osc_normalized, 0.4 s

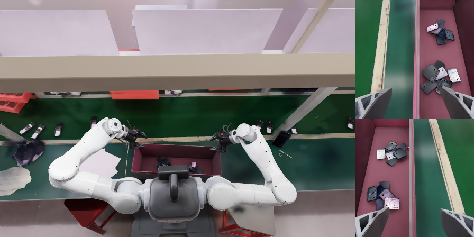R 310 -243 259, 6 64 -76, 100 -9 0, 53. L 342 177 257, -4 -64 -77, -100 7 -1, 52. Camera -135 2 1347, 51 -3 -86, -3 -100 1

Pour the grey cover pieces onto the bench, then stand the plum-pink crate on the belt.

[0.014, 0.097, -0.114, 0.000, 0.000, 0.000, -0.31, -0.001, -0.092, -0.117, 0.000, 0.000, 0.000, -0.29]
